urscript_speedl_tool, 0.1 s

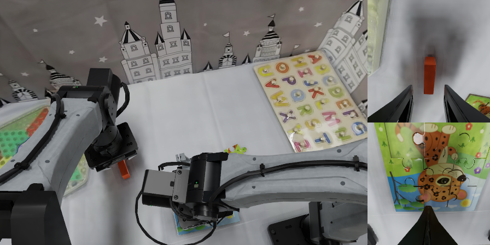R 36 638 101, 1 100 0, 97 -1 24, 0. L -151 624 215, 0 100 -2, 90 1 44, 41. Camera 684, 0 90 44, 100 0 0

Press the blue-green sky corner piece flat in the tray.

speedl(in_tool([-0.017, -0.010, -0.002, 0.00, 0.01, -1.32]), a=5) # right
rq_move(255) # right
speedl(in_tool([0.000, 0.000, 0.000, 0.00, 0.00, 0.00]), a=5) # left
rq_move(151) # left
